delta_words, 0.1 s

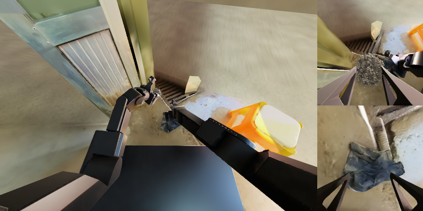R 112 726 311, -5 98 19, 99 2 16, 99. L -27 519 378, 52 64 56, 73 0 -68, 57. Base. Camera 790, 0 87 49, 100 0 0

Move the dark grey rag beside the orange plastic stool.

R right 8 down 9 near 5 tipnear 1 tipright 2 L right 0 tipaway 0 close 6 B500500500
